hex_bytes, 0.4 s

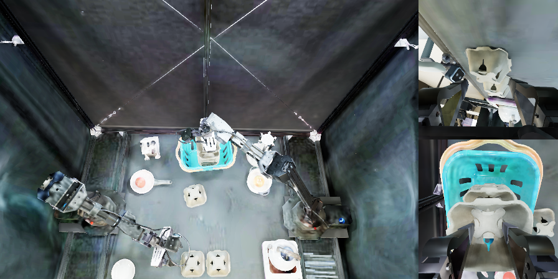R 17 1059 500, -3 100 2, 14 3 -99, 41. L -103 1170 47, 63 70 -32, 23 22 95, 60. Camera 1254, 2 90 44, 100 -2 0

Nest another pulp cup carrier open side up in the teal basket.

7F98008987DB8327FA0007CE7ED8217C18CF7D1001
